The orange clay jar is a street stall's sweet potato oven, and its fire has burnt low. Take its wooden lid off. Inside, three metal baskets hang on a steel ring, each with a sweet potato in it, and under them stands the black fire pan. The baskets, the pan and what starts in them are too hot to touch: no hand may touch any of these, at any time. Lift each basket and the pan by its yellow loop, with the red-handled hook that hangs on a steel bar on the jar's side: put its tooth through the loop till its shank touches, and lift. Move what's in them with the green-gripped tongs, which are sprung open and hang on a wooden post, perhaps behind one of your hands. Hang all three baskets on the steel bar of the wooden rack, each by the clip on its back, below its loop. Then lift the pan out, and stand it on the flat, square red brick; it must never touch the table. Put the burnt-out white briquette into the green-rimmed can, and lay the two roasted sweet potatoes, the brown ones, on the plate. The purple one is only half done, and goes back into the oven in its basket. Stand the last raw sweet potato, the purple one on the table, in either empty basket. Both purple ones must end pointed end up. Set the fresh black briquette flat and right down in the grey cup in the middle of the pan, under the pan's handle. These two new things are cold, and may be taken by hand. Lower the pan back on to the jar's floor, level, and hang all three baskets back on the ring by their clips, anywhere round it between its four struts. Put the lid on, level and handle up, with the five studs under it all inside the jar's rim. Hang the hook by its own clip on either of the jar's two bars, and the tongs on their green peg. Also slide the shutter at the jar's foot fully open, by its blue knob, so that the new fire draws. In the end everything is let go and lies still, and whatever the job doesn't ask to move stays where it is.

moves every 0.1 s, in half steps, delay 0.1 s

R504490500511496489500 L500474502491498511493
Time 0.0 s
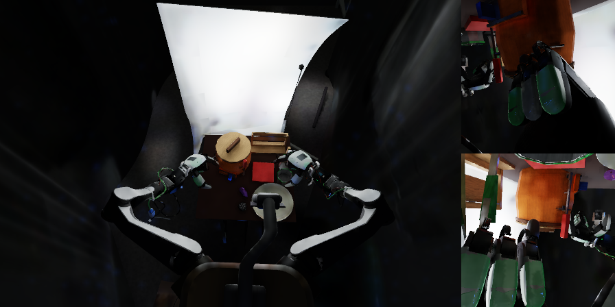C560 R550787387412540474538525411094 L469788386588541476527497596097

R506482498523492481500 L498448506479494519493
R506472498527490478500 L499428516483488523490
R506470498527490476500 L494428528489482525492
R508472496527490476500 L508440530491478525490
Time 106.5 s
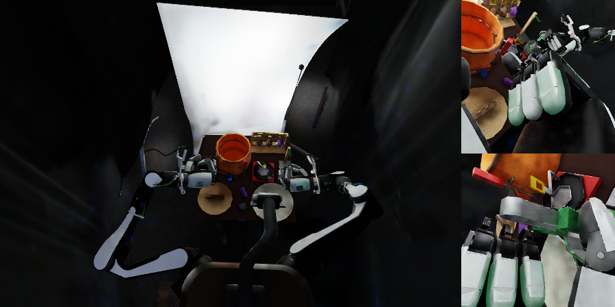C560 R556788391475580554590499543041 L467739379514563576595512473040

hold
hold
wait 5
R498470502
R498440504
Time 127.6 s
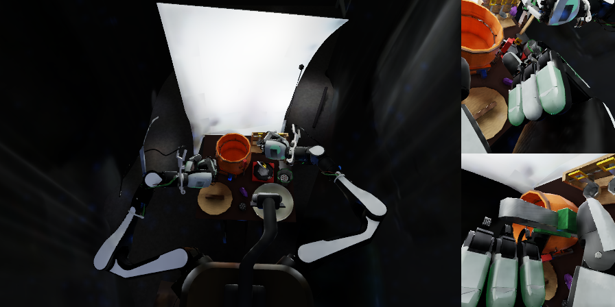C560 R537759412495589544600502508035 L467739379514563576595512473040

R498488434484486499490
R499490444488488499490
R495498442486486499490
R492508436482486495490
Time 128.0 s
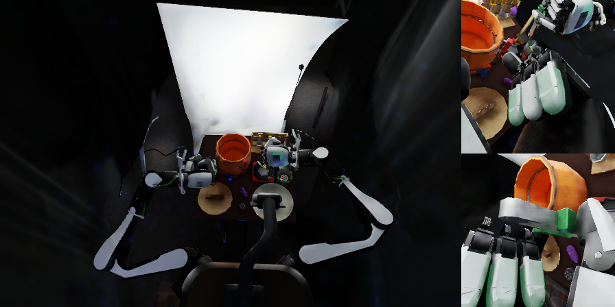C560 R536758401492594533599503516035 L467739379514563576595512473040

R493508444484486495490
R487516447486486495490
R485530445482486493490
R485534447480486493490
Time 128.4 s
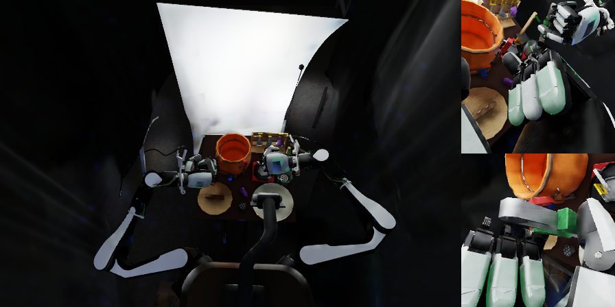C560 R534762390493598520597501524035 L467739379514563576595512473040

R483542449479486491490
R481550451479486491490
R477552451479486491490
R479554453479486491490
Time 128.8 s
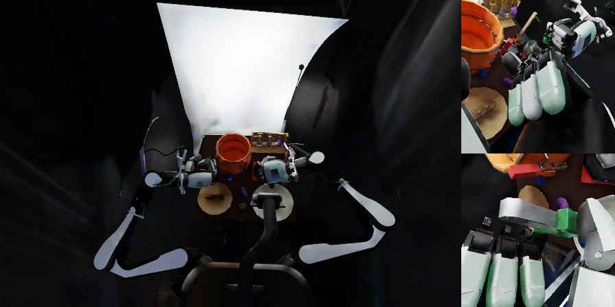C560 R532771381499600506595500532035 L467739379514563576595512473040

R482550459482488493490
R484544467484490493490
R486536473488492495490
R489528481492494496490
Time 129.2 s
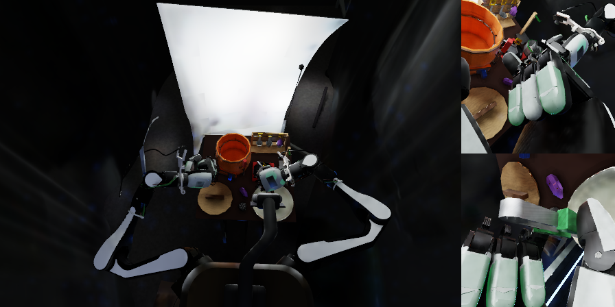C560 R529779374503600495592499538035 L467739379514563576595512473040

R491522482492496496490
R493518486494496498490
R493516488496496498490
R498510492
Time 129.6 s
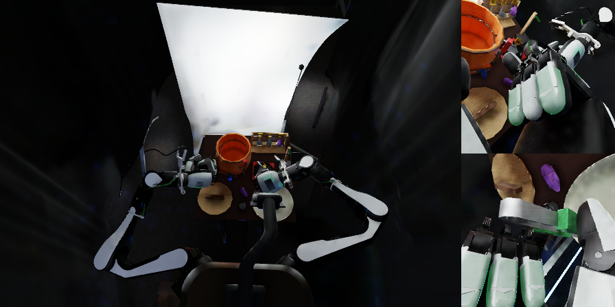C560 R528783371505599491591499541035 L467739379514563576595512473040

R496508492496498500490
R496512492496498498490
R498510492
R498506494
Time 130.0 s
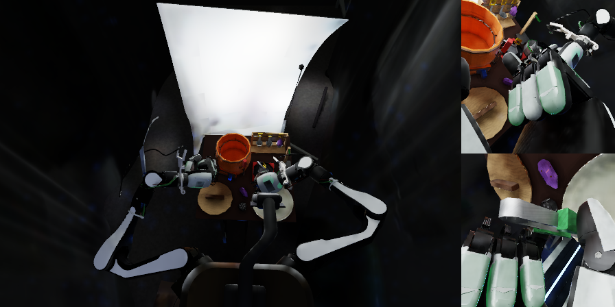C560 R528785370506599490591499542035 L467739379514563576595512473040

R498506496498498500490
R498506496
R496504496
hold
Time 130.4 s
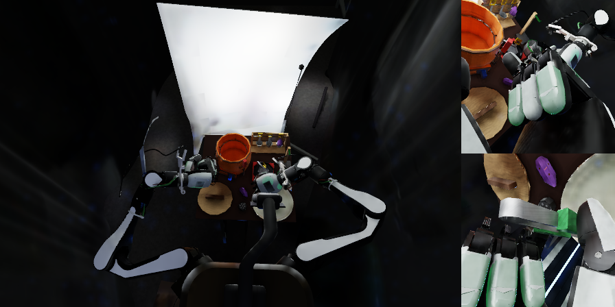C560 R527786369506599489591499542035 L467739379514563576595512473040

hold
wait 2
R498510498
R498520498
R500522498
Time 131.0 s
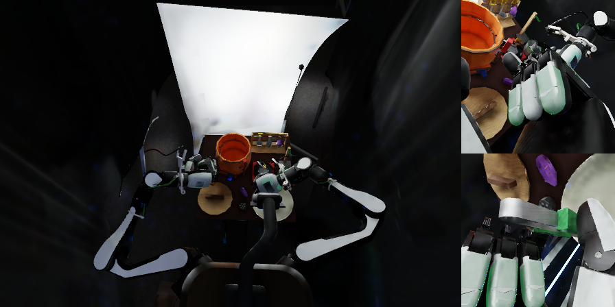C560 R527787369506599489590500543035 L467739379514563576595512473041

R500518500
R500516500
R500514498
R500512498
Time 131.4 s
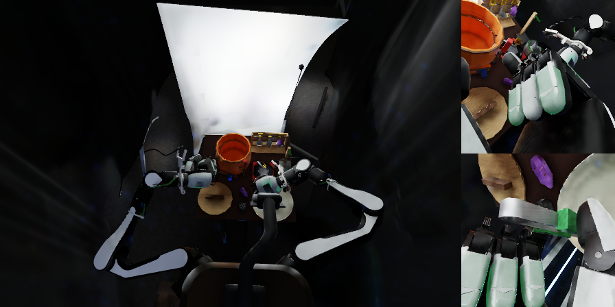C560 R527790368506599488590500543035 L467739379514563576595512473041

R500512500
R500510500
R500510500
R500506500
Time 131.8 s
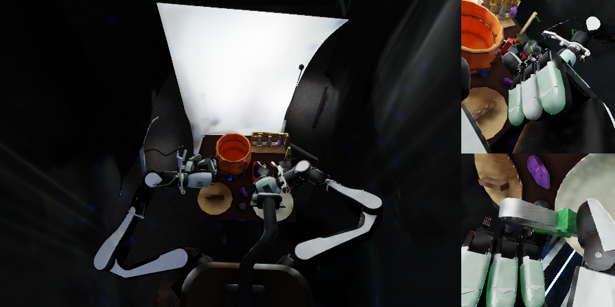C560 R527792368506599488590500543035 L467739379514563576595512473041

hold
hold
hold
R500500502500502500516
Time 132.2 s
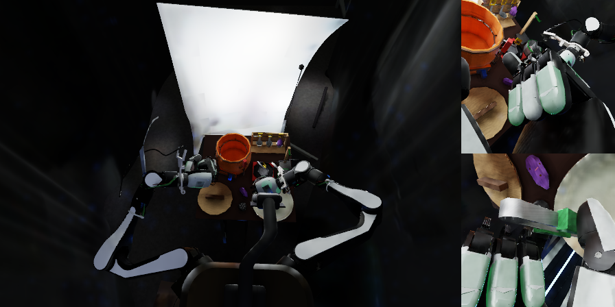C560 R527793368506599488590500543035 L467739379514563576595512473041

R500500502500500500516
R500500500500500500510
R500500500500500500507
R500500500500500500505
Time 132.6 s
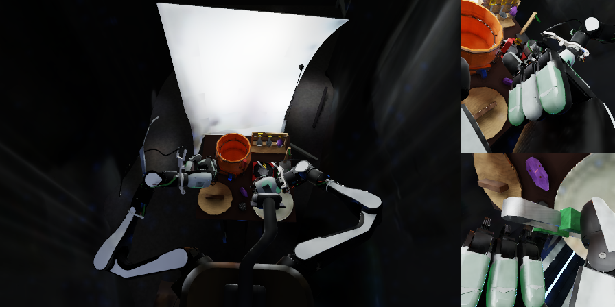C560 R527793369506599488591500542041 L467739379514563576595512473041

hold
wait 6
R492472508
R485446515
R477444519508498506500
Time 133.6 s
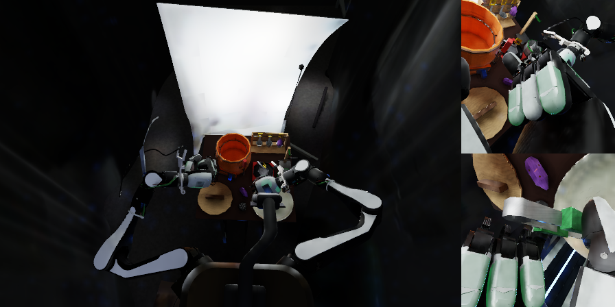C560 R526789370507599487591499542042 L467739379514563576595512473041

R475460513517494509500
R480478503521494513500
R484486499525494517500
R486490495527496518500
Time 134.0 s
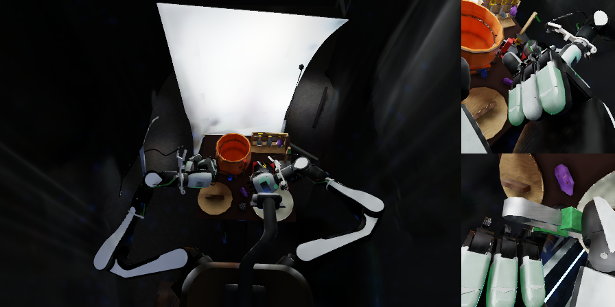C560 R520782372497600503588502547042 L467739379514563576595512473041

R488494493527496518500
R486498493525498519500
R486500493525498517500
R485504491525498517500
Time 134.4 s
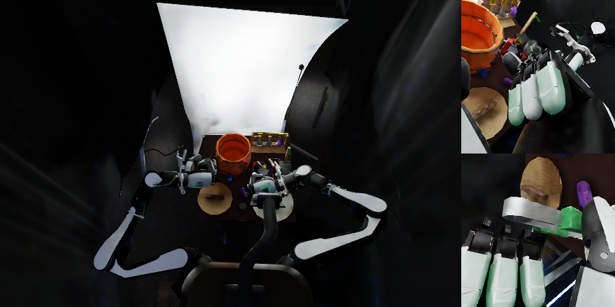C560 R516780372482595525586503551042 L467739379514563576595512473041

R483506487525498519500
R485510485525498519500
R487512485525496517500
R483516485523496517500
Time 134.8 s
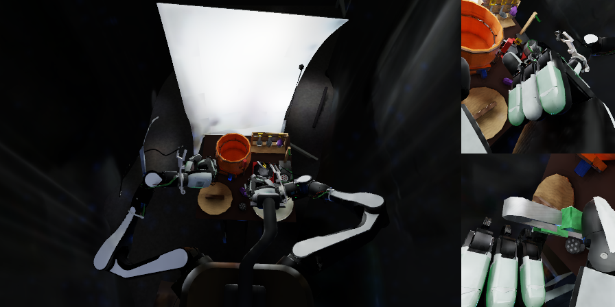C560 R514780371469583546585502553042 L467739379514563576595512473041

R479520491523498519500
R479522491519498515500
R481524491511498511500
R482520493509498510500
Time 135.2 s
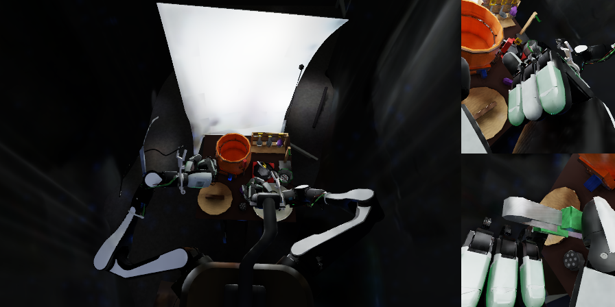C560 R511782370461571558584501555042 L467739379514563576595512473041

R486514495504500506500
R490512495504500506500
R490512495510498507500
R492512494506498506500
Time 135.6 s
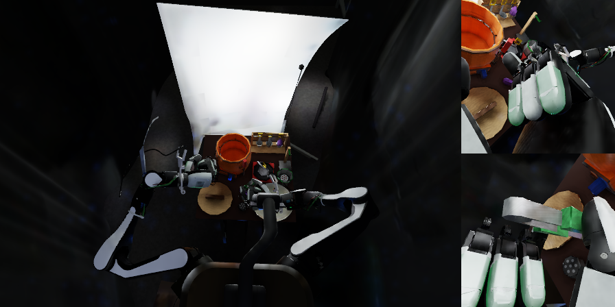C560 R509784370458565563584501555042 L467739379514563576595512473041

R494512494502500504500
R496506496
R496504496502500502500
R498502498
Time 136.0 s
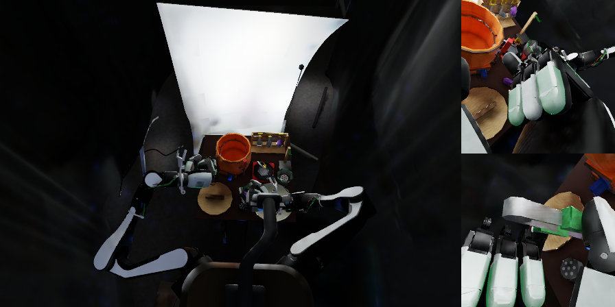C560 R508785369457563565584501555042 L467739379514563576595512473041

hold
hold
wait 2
R498510500500498500500
R496520500502496500500
